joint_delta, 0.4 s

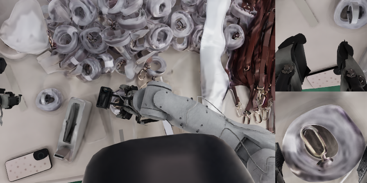R joints -56 -68 32 -102 -56 -10 70, 339 40 25, 18 45 -87, 94 -35 1, 101. L joints 114 36 -91 -114 -32 11 -32, 378 375 164, 24 -3 -97, -18 -98 -1, 38. Camera 184 2 1007, 19 -3 -98, -14 -99 0

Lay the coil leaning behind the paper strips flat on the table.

R498497497503496502497519 L500500500500500500500501
